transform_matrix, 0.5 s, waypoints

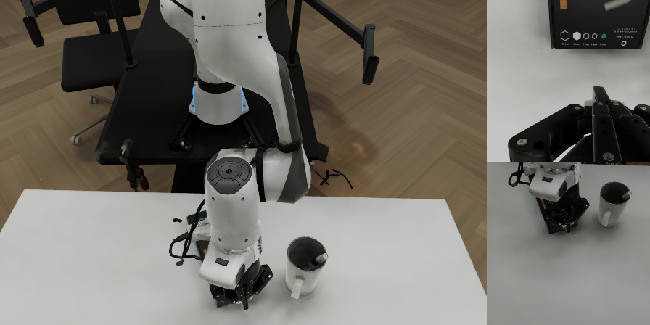R 601 64 72, 18 6 -98, -35 94 0, 0. Camera 913 56 827, -68 1 -73, 2 100 0
matrix: -0.922 -0.345 0.176 0.601 -0.340 0.939 0.062 0.064 -0.186 -0.002 -0.982 0.072; gripper: 0.000

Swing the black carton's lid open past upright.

matrix: -0.917 -0.351 0.189 0.609 -0.343 0.936 0.073 0.063 -0.202 0.002 -0.979 0.064
